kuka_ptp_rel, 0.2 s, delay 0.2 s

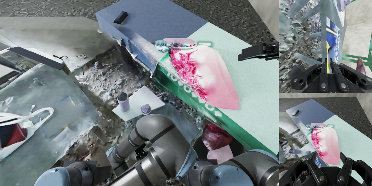R joints -71 -52 -112 -77 81 16, 370 -363 593, 50 1 -87, 1 -100 -1, 87. L joints -148 -172 -135 91 97 -95, 164 -139 10, 54 -62 -57, 37 -43 82, 14. Camera 73 9 917, 46 -1 -89, -1 -100 0

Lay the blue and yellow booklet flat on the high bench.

R: GRIP(87.5)
L: PTP_REL {A1 0.54, A2 7.81, A3 -5.07, A4 -2.70, A5 -0.44, A6 0.31}
L: GRIP(0.1)
